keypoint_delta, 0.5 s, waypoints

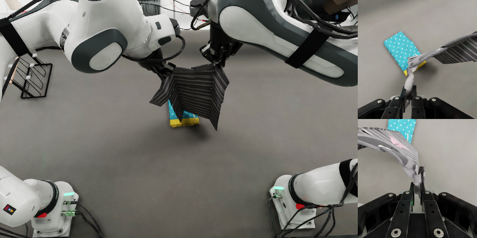R 131 534 413, 10 99 -5, 93 -7 36, 11. L -49 578 403, 24 96 16, 87 -14 -46, 11. Camera 1043, 1 92 39, 100 -1 0

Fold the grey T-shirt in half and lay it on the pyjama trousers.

R507512494468496509450504486 L516464507457511454473506435
